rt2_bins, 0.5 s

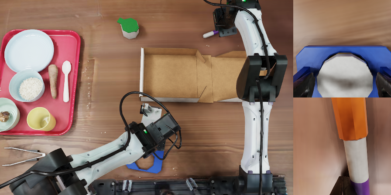R 597 -243 14, 34 6 -94, -92 -17 -35, 0. L 175 41 43, 25 -5 -97, -19 -98 1, 67. Camera 45 44 905, 29 0 -96, -2 -100 -1

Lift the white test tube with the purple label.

0 120 127 148 128 128 128 255 129 128 151 129 128 128 71
